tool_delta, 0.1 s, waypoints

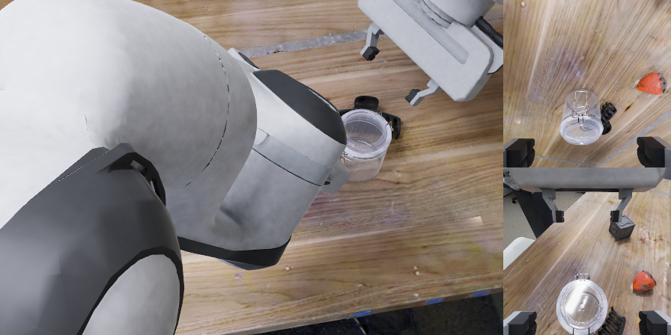R 187 700 565, -50 80 -32, -58 -4 81, 76. L 67 716 480, 46 81 36, -59 -2 80, 76. Camera 880, 0 86 51, 100 0 0

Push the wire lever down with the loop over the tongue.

R502494496503497503501 L510494492503501500501
